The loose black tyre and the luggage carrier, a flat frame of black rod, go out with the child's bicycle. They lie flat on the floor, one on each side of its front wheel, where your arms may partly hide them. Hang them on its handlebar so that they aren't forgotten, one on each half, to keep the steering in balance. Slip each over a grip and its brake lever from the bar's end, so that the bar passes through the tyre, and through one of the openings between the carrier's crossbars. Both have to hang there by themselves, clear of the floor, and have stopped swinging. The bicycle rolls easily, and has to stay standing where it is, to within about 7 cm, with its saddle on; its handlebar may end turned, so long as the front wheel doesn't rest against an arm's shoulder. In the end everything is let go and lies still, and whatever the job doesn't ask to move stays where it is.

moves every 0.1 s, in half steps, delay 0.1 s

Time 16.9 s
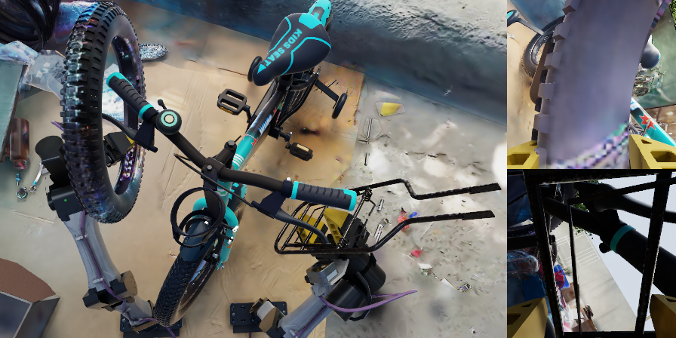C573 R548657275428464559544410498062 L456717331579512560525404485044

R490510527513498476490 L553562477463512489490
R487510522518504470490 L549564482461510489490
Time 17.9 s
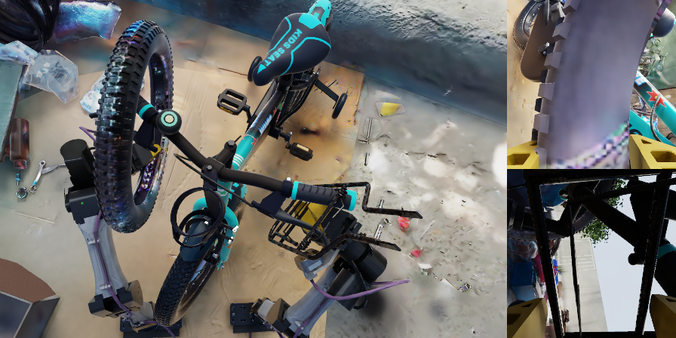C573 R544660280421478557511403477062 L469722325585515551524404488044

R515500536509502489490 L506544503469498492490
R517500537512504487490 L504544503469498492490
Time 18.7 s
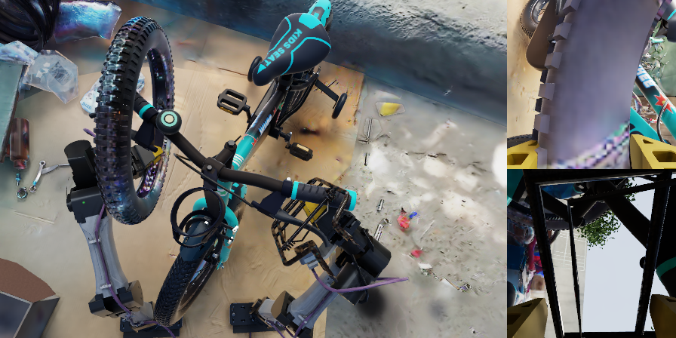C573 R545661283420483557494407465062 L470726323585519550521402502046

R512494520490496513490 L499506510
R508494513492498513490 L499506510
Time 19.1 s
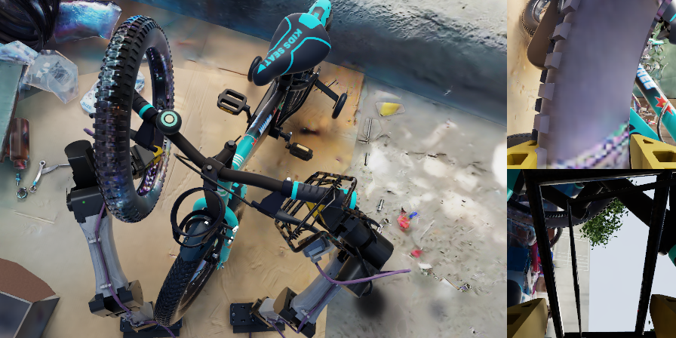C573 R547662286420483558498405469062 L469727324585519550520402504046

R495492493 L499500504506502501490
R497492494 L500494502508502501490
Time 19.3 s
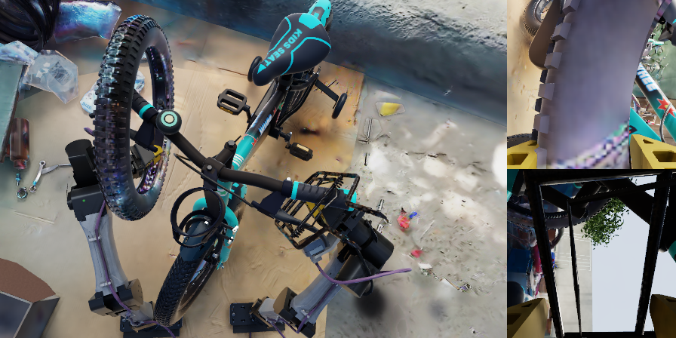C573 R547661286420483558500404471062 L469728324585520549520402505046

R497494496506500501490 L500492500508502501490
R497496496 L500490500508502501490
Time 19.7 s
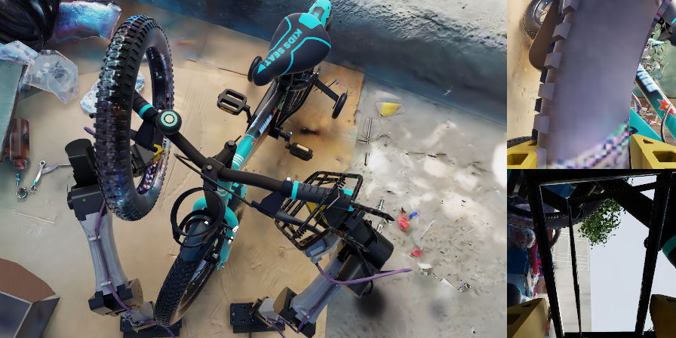C573 R547660286420481557502405470062 L469727325585519550521402502046

R497502496 L503496496
R497500496 L503496494
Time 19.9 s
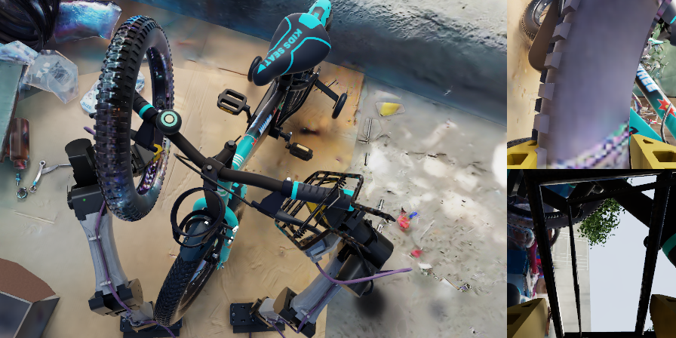C573 R548661286420481557502405470062 L469728325585519550521402501046

R495498493 L503496494
R491496489 L501496496
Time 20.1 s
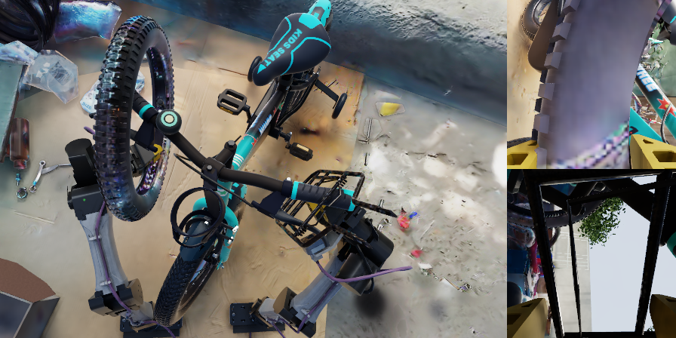C573 R548661287420480557502405470062 L469728325585518550521402501046

R491496489 L501496496
R493496491 L501496496
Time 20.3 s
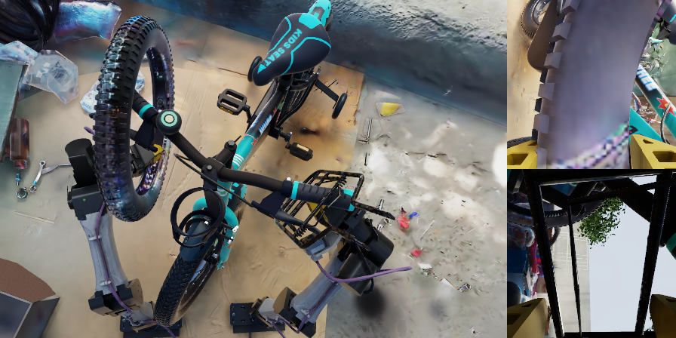C573 R548661287420481557501405470062 L469727325585518549520402501046

R495498493 L501498496
hold
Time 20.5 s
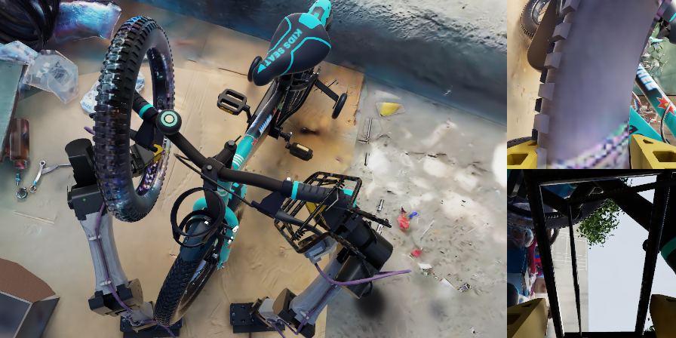C573 R547660285420481557501405468062 L469727325585518549521402501046

R503502504
R503504504
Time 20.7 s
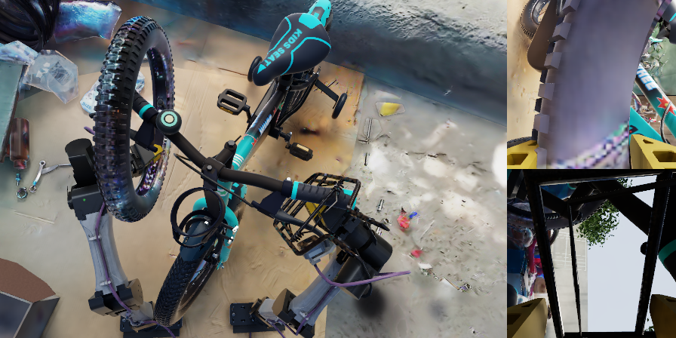C573 R547660285420481557500405468062 L469727325585518549521402501046

R503504504
R510506503499506494490 L504510497
R516510504498510488490 L509520495
R522514501494516483490 L511528493
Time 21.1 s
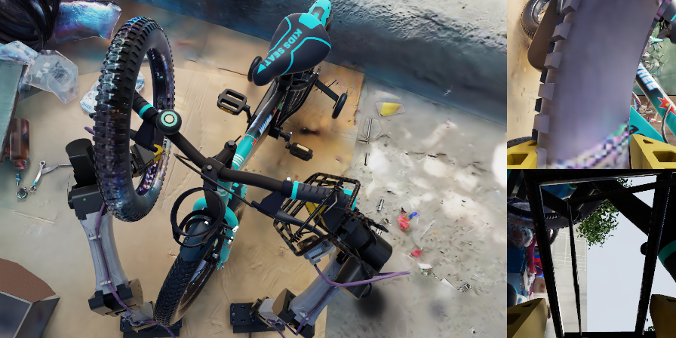C573 R547660285420481557499406467062 L469729325585518549520402502046

R524518499491518479490 L513518492
R523518495488516480490 L511502489508498503490
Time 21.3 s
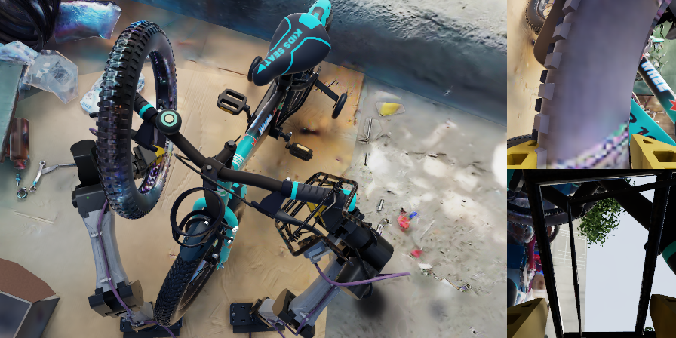C573 R548661285421483559495406467062 L470734325586519547518402505046

R515516494490512483490 L508506497511498506490
R511512495492508487490 L502504502513496508490
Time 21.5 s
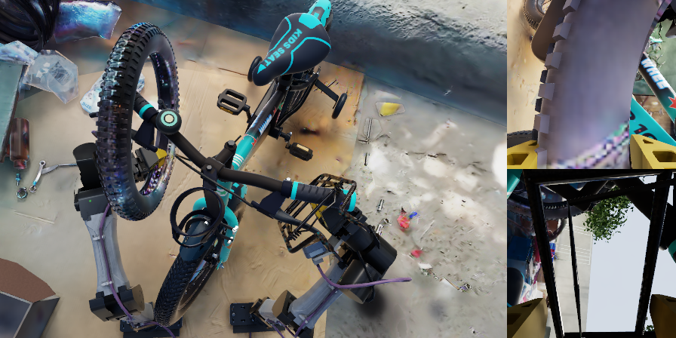C573 R549662285423487562490406468062 L472734324586518547517402507046

R508510497491506491490 L499504504513496510490
R506508497493506495519 L497504506513496510540
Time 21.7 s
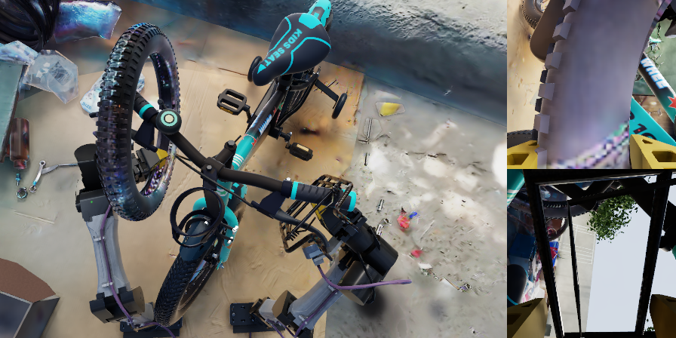C573 R550662285423489563487406468062 L472734323587518547516402507045

R506506497493506495519 L495504507515496510540
R508506497492504497517 L495506505511496509540
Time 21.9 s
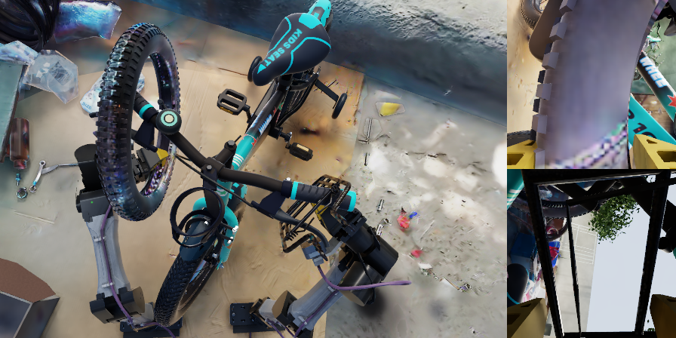C573 R550662285423490563487406469071 L473732323587516547517402502066

R508510501495504495500 L495522507497494506511
R507512505497502496500 L492534511486492502506
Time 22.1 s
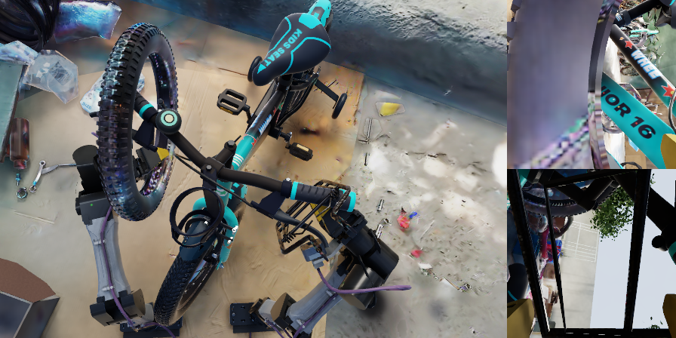C573 R550661284424490565487405470080 L473730323587515547520402494089

R505512507 L492536513484492500500
R505512505 L492532513484492500500
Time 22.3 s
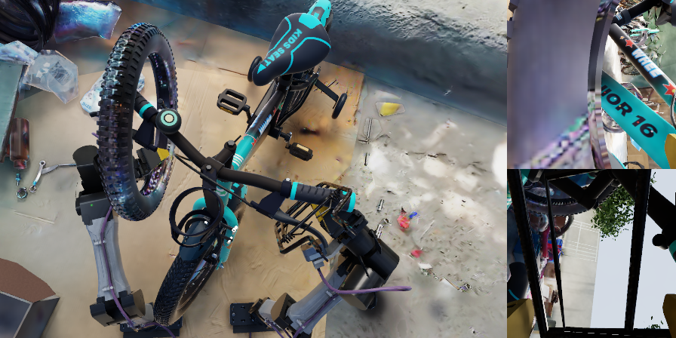C573 R550661284425491565487405471080 L473730323587515547520402493092

R504510503 L492526511484494500500
R504510503 L495518507488496498500
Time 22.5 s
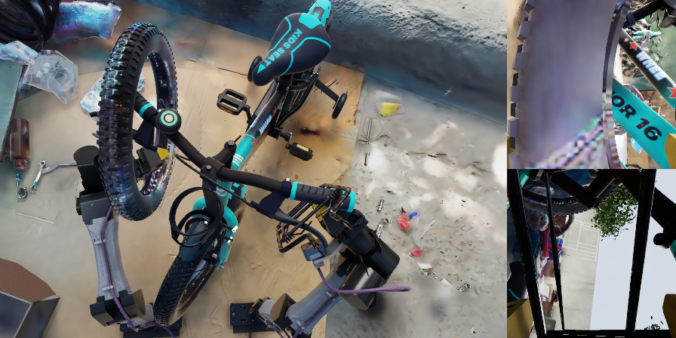C573 R550662284425491565486405471080 L472732323586516548521402495092

R504510501 L493514507490496499500
R506510499499502496500 L489510509494498499500
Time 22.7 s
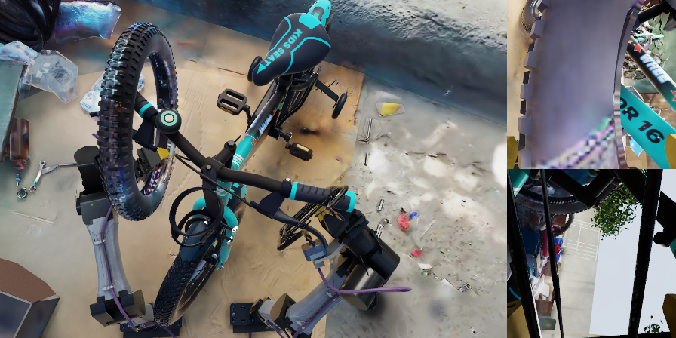C573 R550662284425491565486405471080 L472733323585518549521402498092

R513510496500506498500 L487508508
R519508492502510500500 L485506508
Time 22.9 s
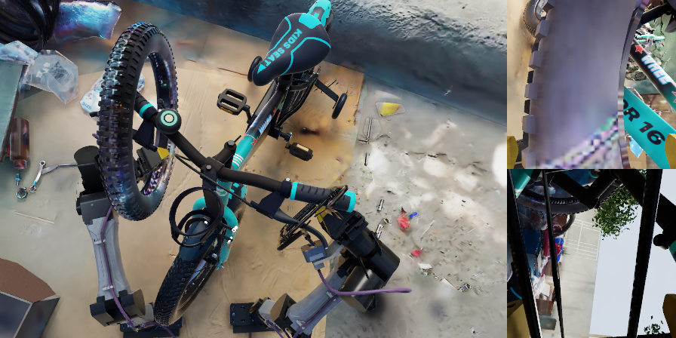C573 R551662283425491566485405471080 L472733323585518549521402499092

R527510481503516504500 L483502508
R526508467510522503500 L481498508
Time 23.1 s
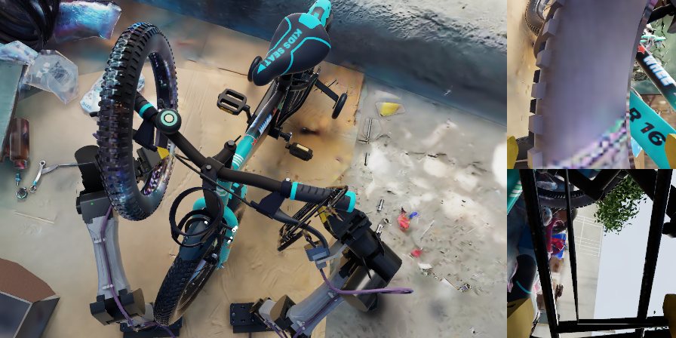C573 R554664284428491569486405473080 L472734323585519549521402501092

R528510453516526504500 L479496507
R527510447519528507500 L475498507
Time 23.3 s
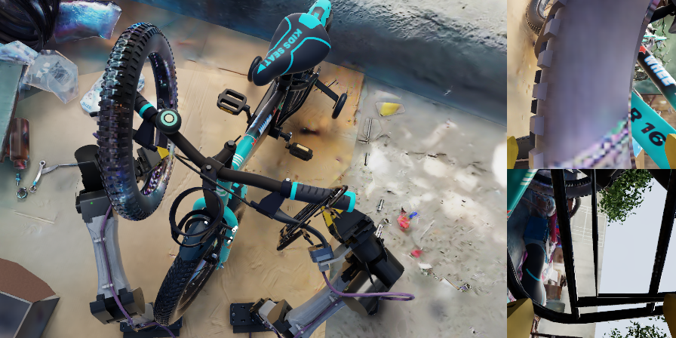C573 R558666282433491574486404475080 L472734323585519549521402501092

R527514449522526505500 L475498505
R526518453521524507500 L475498505
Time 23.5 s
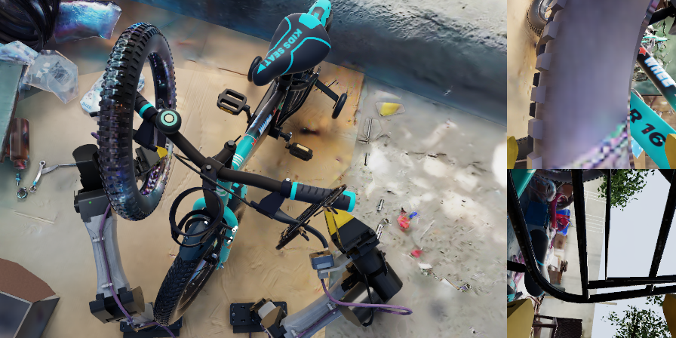C573 R562669279441488580485404475080 L471734324585520549522402501092

R512506467520512503500 L477496505
R499494480516504500500 L477496505
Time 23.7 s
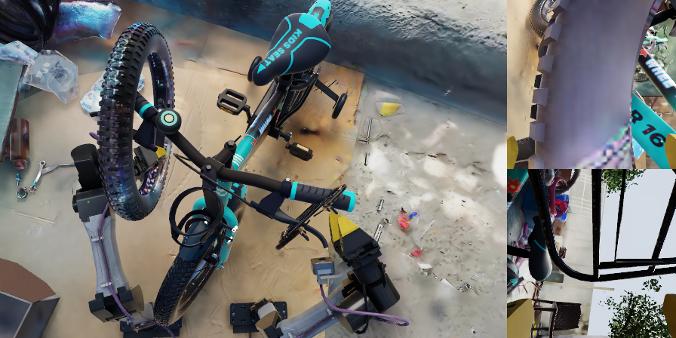C573 R566672275448485584485405473080 L469734324584520550522403502092

R487484488514498500500 L477496503
R491486493510498501500 L478494501503504496500
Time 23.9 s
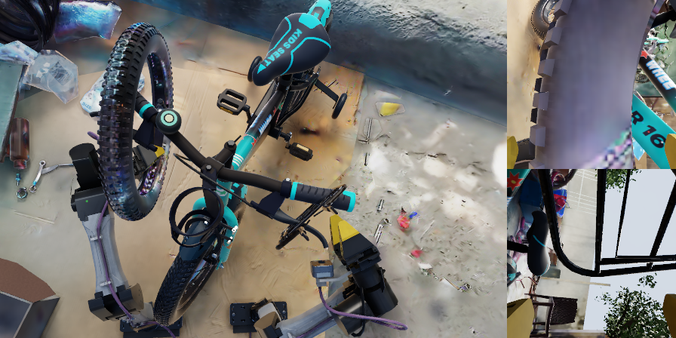C573 R565672274448483584483406471080 L468735325584521550523403502092

R495488495508498503500 L478494501503504494500
R493488495508498503500 L478492499503504494500
